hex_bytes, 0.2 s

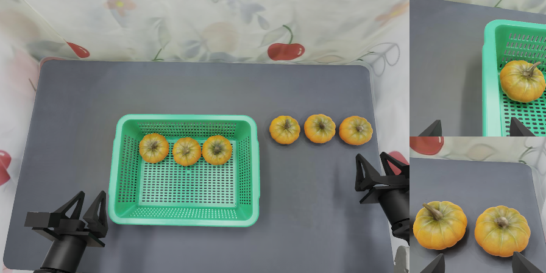R 355 543 71, -5 45 89, 100 1 5, 50. L -258 520 -11, 8 48 88, 99 -13 -2, 49. Camera 672, -3 97 22, 100 3 0

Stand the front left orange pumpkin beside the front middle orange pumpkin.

7FB7F27FB8008008007208117F680580E7F47FA71F
